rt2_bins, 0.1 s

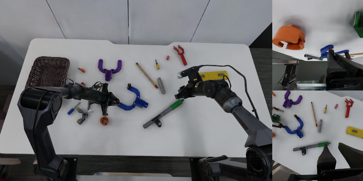R 325 -231 174, 38 18 -91, 42 -91 0, 39. L 311 93 45, 4 -68 -73, 100 5 0, 17. Camera -9 15 903, 41 -3 -91, -1 -100 3

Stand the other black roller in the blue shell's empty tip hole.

0 128 128 128 128 128 128 152 127 127 128 128 128 128 255
